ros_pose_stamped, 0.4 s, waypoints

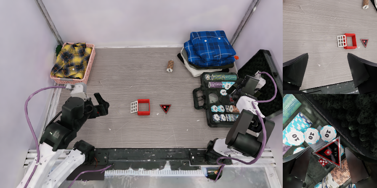R 305 -494 82, 56 -49 -67, -72 -69 -9, 72. L 190 231 226, 86 -19 -48, -4 -95 31, 89. Camera -179 21 955, 50 2 -87, 0 -100 -2
right_pose: {position: {x: 0.3054, y: -0.4939, z: 0.0824}, orientation: {x: 0.832, y: -0.376, z: 0.389, w: 0.121}}
right_gripper: {position: 0.0723}
left_pose: {position: {x: 0.1903, y: 0.2312, z: 0.2258}, orientation: {x: 0.857, y: 0.061, z: 0.489, w: 0.148}}
left_gripper: {position: 0.0890}

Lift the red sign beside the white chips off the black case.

right_pose: {position: {x: 0.3076, y: -0.4895, z: 0.0801}, orientation: {x: 0.836, y: -0.367, z: 0.391, w: 0.115}}
right_gripper: {position: 0.0729}
left_pose: {position: {x: 0.1904, y: 0.2312, z: 0.2261}, orientation: {x: 0.857, y: 0.061, z: 0.490, w: 0.148}}
